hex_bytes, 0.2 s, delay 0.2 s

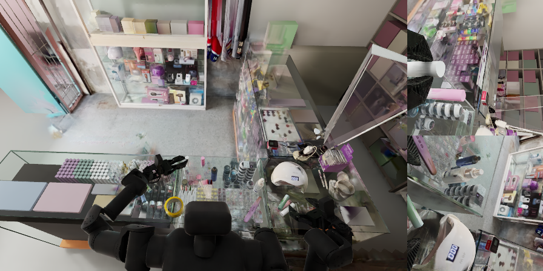R 455 936 358, -26 59 77, 94 -3 34, 95. L -115 1030 660, 82 21 53, 54 1 -84, 20. Camera 1114, 0 77 64, 100 0 0

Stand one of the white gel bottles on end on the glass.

8008008008008008000008008008008017F97F7941
